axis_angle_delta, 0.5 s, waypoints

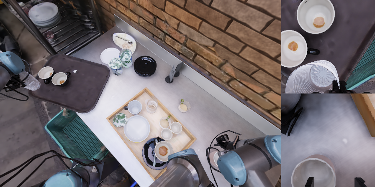R 203 -381 81, -3 -2 -100, 93 37 -4, 63. L 398 659 150, 10 3 -99, -92 -37 -11, 4. Camera 165 3 766, 39 5 -92, 13 -99 0

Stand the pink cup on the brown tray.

right position: -0.1 0.1 -2.6; rotation: 0.99 0.13 -0.06 0.4; gripper: 3.4
left position: 0.0 0.1 -2.8; rotation: 0.22 0.48 -0.85 0.2; gripper: 0.0
